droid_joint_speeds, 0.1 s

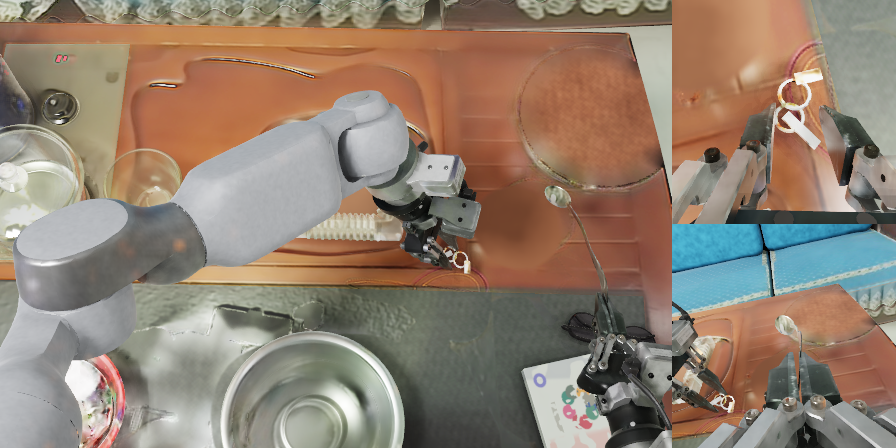R joints -93 56 26 117 34 -6 9, 449 -238 208, 92 19 -34, 17 -98 -8, 5. L joints 4 -82 51 -45 -11 15 55, 531 -74 39, -6 -45 -89, -99 11 1, 30. Camera 120 3 1125, 36 7 -93, 20 -98 0

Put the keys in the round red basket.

[0.00, 0.00, 0.00, 0.00, 0.00, 0.00, 0.00, 1.00, 0.12, 0.86, -0.25, -1.50, -0.19, 0.99, -0.42, 1.00]
